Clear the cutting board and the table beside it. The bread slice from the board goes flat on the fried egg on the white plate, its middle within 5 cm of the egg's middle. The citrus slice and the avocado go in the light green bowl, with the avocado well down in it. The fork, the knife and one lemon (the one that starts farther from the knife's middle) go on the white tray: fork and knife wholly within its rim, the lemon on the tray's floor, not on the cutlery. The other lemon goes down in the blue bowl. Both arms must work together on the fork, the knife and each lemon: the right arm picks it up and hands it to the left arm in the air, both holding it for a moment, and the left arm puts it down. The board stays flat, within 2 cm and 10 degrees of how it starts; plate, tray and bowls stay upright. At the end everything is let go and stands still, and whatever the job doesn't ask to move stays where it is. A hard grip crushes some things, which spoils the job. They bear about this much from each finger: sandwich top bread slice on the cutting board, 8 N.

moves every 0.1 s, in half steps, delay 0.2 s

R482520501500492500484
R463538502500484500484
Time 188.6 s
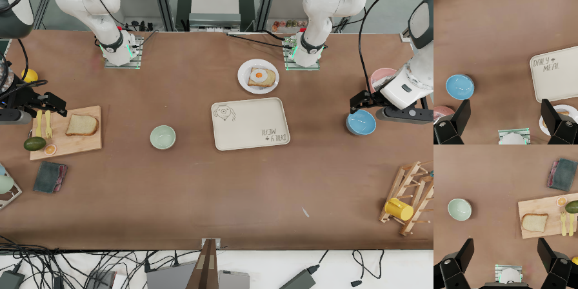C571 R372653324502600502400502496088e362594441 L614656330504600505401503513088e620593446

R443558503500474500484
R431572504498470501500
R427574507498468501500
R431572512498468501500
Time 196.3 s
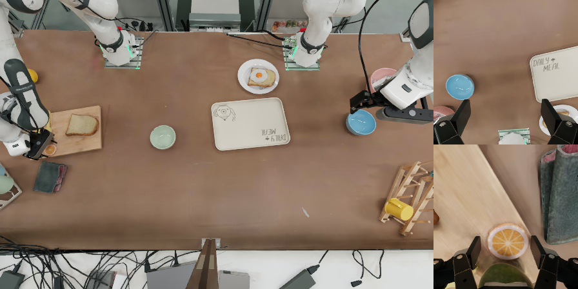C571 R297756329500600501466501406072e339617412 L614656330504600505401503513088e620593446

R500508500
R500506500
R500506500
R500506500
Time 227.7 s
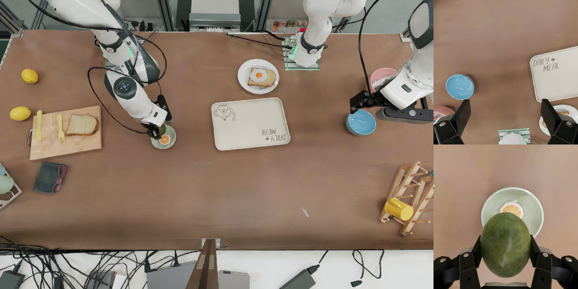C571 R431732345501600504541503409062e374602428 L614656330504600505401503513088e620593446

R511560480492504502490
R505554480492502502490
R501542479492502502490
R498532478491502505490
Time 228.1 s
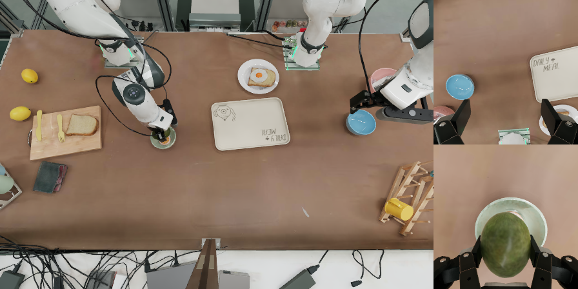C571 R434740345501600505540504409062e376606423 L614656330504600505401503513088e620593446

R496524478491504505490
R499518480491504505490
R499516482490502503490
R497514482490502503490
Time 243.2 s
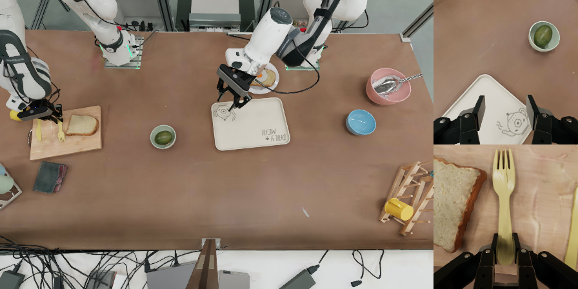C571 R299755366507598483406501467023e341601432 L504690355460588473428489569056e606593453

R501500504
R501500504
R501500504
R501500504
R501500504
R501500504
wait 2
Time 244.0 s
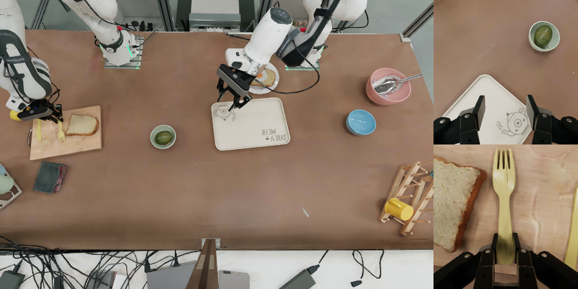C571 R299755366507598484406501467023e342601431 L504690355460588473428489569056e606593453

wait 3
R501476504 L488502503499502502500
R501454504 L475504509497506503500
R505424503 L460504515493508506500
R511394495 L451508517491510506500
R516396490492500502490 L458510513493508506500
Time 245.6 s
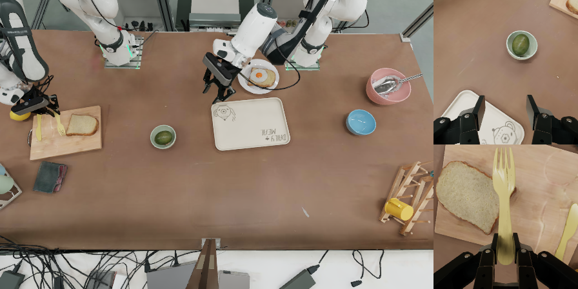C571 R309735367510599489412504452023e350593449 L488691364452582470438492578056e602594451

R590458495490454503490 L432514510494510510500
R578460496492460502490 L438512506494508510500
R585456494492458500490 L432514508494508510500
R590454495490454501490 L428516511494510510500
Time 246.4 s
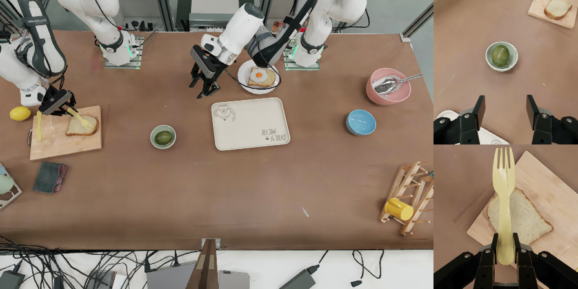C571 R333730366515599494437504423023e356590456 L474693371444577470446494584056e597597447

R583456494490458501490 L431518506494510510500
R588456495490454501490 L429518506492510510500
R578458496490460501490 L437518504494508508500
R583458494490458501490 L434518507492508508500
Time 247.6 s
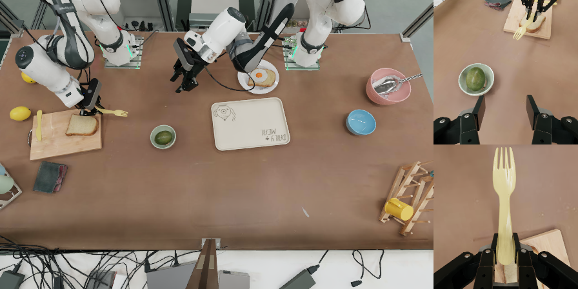C571 R368724366517598503488505401023e360590462 L452695380434569472459498591056e585604442

R585456484491458498490 L444526492491506506500
R589458485491454498490 L446528490493506504500
R578460483491458498490 L452526490493504504500
R585460484493456498490 L449528489495504503500
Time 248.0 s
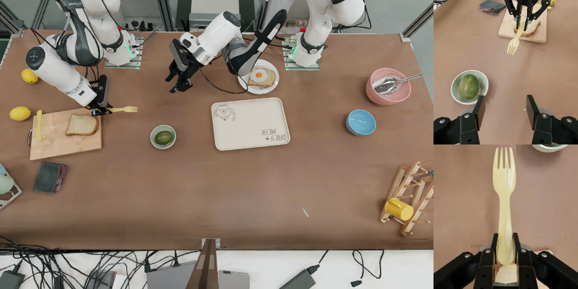C571 R379722365517598505507504400023e362590462 L447697381431567472461498592056e581608440

R589462485493454498490 L449532487494504502500
R574468484493460498490 L455530487
R573472487495470497490 L455532485
R568474490495478497490 L457534485
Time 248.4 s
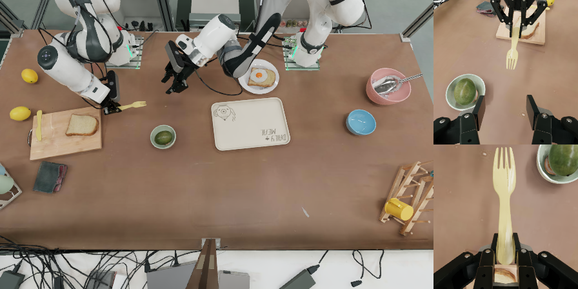C571 R390718366516598508526503403023e363590462 L442699381430566473462498593056e578611439

R564474491495482497490 L459534484
R551476490495486497490 L465530486
R547476491495490497490 L470528487
R544478493495494497490 L472526489
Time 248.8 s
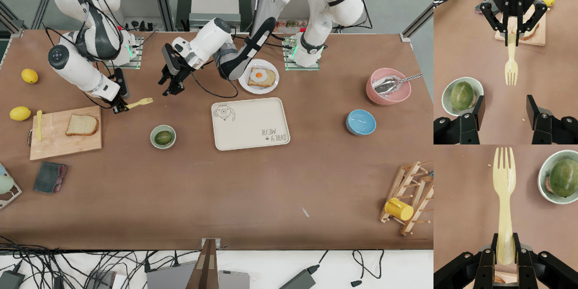C571 R398717366515598509534503406023e364590461 L438702380430566473462498593056e575614438

R544478493495496497490 L474524488
R544476493495496497490 L477524490
R542476493495496497490 L477524490
R542476493495498497490 L477524490
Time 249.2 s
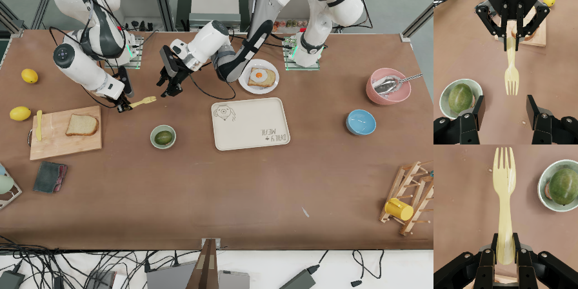C571 R401717367515598509537503407023e364590461 L436703379430566473462498593056e573615437

R542476495495498497490 L477526490
R540476494495498497490 L479524491
R533476493495498495490 L481524493
R528476490495498495490 L482522494
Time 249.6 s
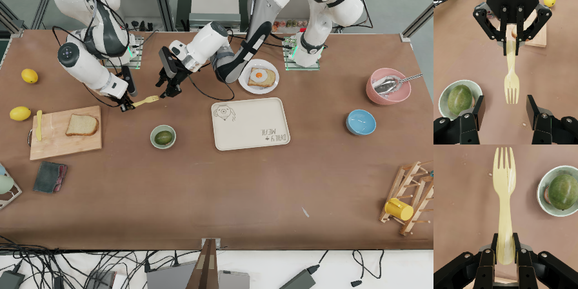C571 R404716368514599510537504407023e365590462 L435704378429565473462498593056e572617437

R524476489495498495490 L484520494
R524476489495498495490 L484518494
R524476489495498495490 L486518493
R520478490495500495490 L486518495
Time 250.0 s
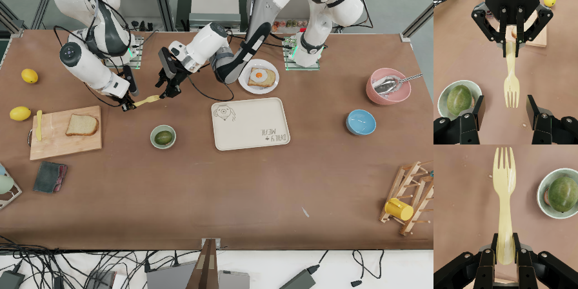C571 R405716368514599509537504407023e365590462 L435704378429565473462498593056e572617437

R515484496 L489514497
R508490500 L493506498
R503494503 L497500497
R499496502 L501494498
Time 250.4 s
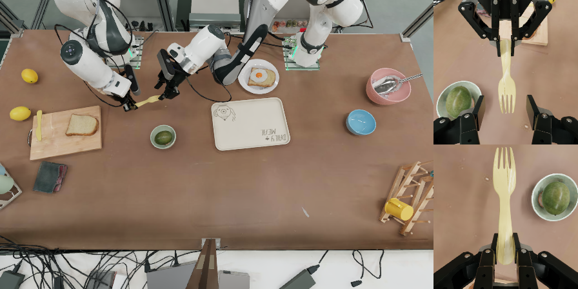C571 R408714367515599508538501408023e365590462 L433707378430566472463500593056e570619437

R497500503 L504494499
R495502503 L504496501
R495504505 L504498501
R495504505 L504498501
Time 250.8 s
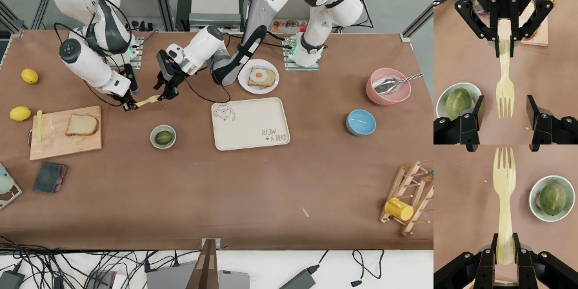C571 R408713366516598507537500407023e365590463 L432707377430565472464501593056e569620437

R497504505 L504498501
L504498501
L504498501
L505498503
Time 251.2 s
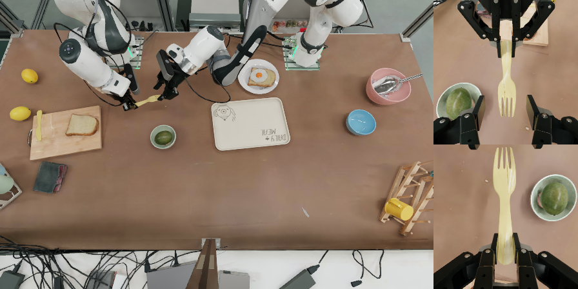C571 R408713367516598507537501407023e365590463 L432707377430565472464501593056e569620437

L505498503
L505498503
L505498503
L505498503
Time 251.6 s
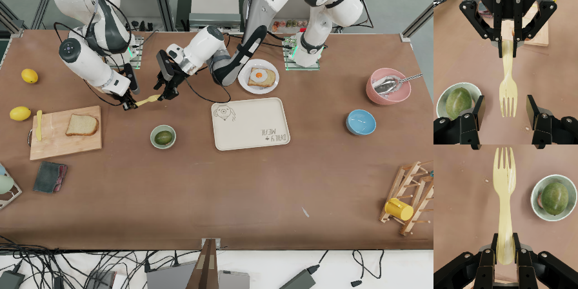C571 R408713367516598507537501407023e365590463 L433707377430565472463500593056e569620437

L505498503
L489512499
L478522495
L476524494
L466532490
L458534489
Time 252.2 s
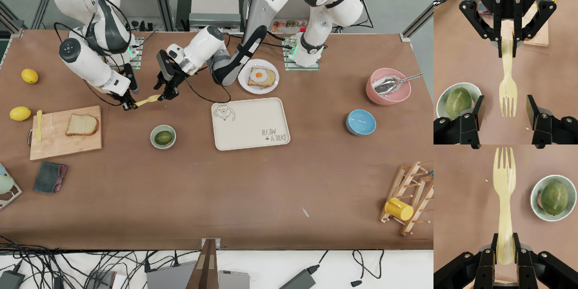C571 R408713367516598507538500407023e365590463 L433707377430565472463500593056e569620436

L452534484
L457530485
L459528484
L460526484
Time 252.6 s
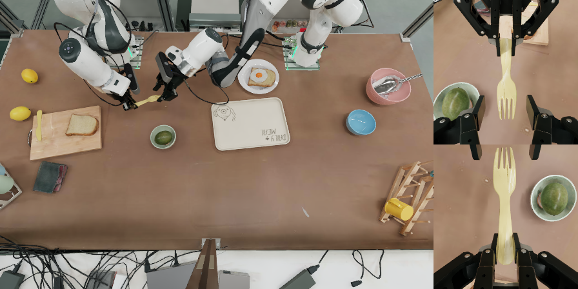C571 R408713367516598507538500407023e365590463 L431710377430566473464500593056e567622436

L462526483
L462526483
L462526483
L465524486
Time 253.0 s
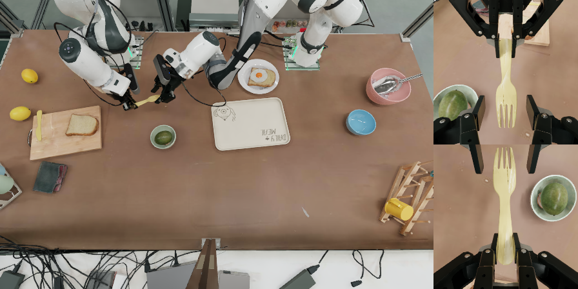C571 R408713367516598507538500407023e365590463 L428712376429565473464500593056e565625435

L470520487
L475516490
L477514490
L479514491
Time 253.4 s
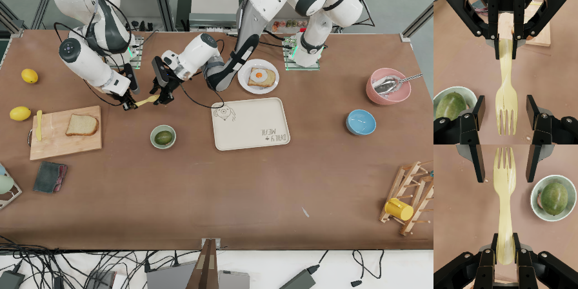C571 R408713367516598507538500407023e365590463 L427713376429565473464500593056e564627434

L479514491
L479510491
L481504493
L488498493
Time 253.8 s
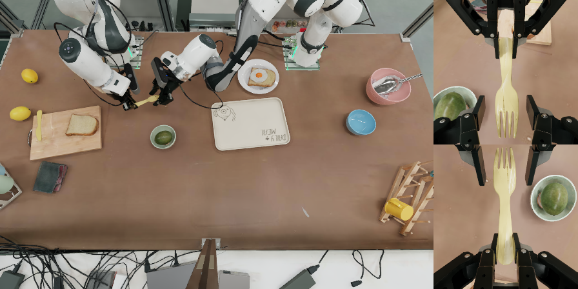C571 R408713367516598507538500407023e365590463 L426715375430566473464500593056e563629434

L495496495501498502460
L501494498501498502460
L504494499500498500460
L505496503500500500461
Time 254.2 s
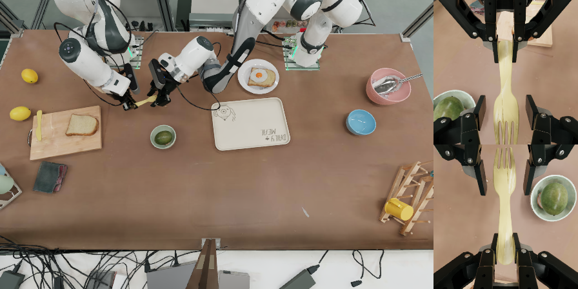C571 R408713367516598507538500407023e365590463 L423715374430565472463500593047e562631434

L505496503500500500470
L505496503500500500470
L505496503500500500470
L505496503
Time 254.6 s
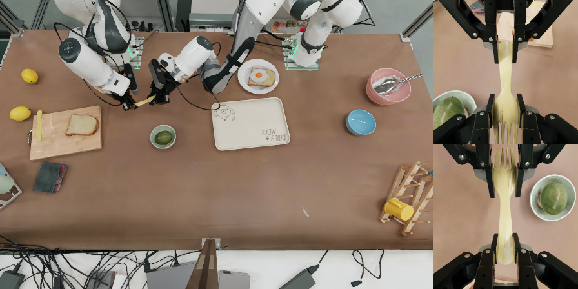C571 R408713367516598507537500407023e365590463 L423715374430565472463500593031e561631434

L505496503
L505496503
L505496503
L505496503
L505496503
L505496503
L505496503
L505498503
L504498501
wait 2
R495500497
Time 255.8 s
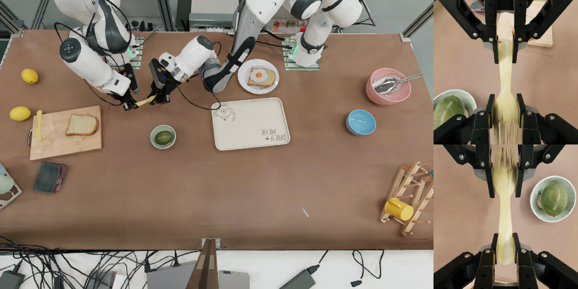C571 R408713367517598507538500407023e365590463 L424715374430565472463500593031e562631434

R495500497
R495500497501500502523
R495500497501500502523
R495500497501500502523
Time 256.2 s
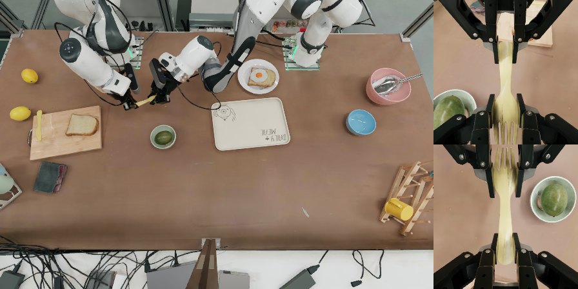C571 R409713367517598507538500407023e365590463 L424715375430565472463500593031e562631435

R495498497501500502516
R481484491 L520506507
R465470485 L541510516
R442462478 L568512521
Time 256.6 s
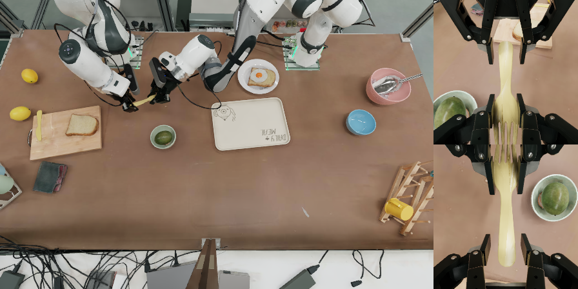C571 R408714367517598508537501407046e365590463 L424714374429565472463500593031e562629435

R425454476 L588512526
R440460483 L572508522
R440466493497506503492 L577510519503504497490
R442474499497514503492 L581512516503506497490
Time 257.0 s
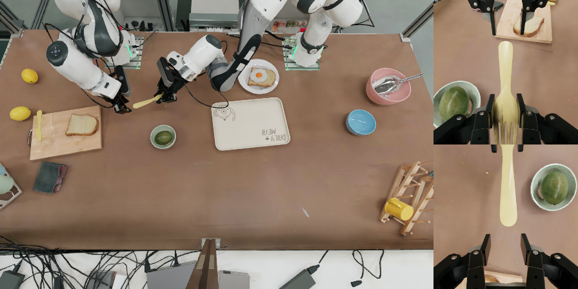C571 R400711364517598508536502407046e364590463 L432715376429564471463501593031e566625435

R435478503497520503492 L589516514503508497490
R448482508497516503500 L567514509502506499490
R440490514497522503500 L569514509501506498490
R435496519499526504500 L569514511501508498490
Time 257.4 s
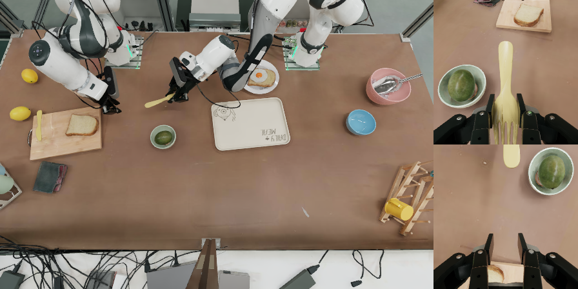C571 R391709361518598507530501405038e363590464 L444717378429566473465500594031e573619433

R423500523497532505500 L578516512501510498490
R435498519497526505500 L564512508500508500490
R432500518495528503500 L571512502500508500490
R429502515493530504500 L573512503498508499490
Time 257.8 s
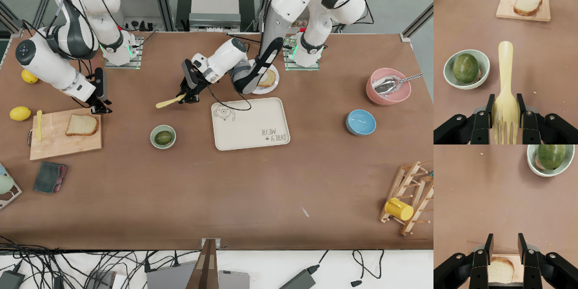C571 R381710362519598507519503402038e361589465 L456720379430567476467500595031e579616429

R421504515493534506500 L580512506498510499490
R438502515495528505500 L563506502498508499490
R435502513495528505500 L566506501498508499490
R433502512495530505500 L570506500498508501490
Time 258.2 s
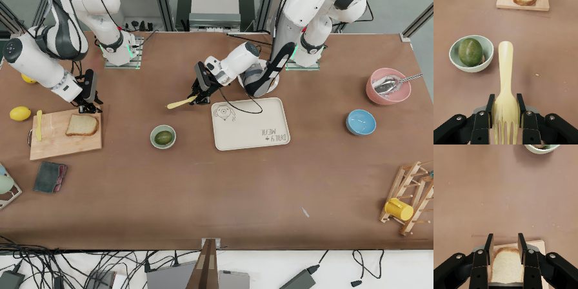C571 R370712363519598504504503400038e360589467 L468723379429567478470500596031e587614426

R423504512493534506500 L577506500498508501490
R435500513493528506500 L562504498500506500490
R433500514495528505500 L565504495500506500490
R433500514495530505500 L567502497498506501490
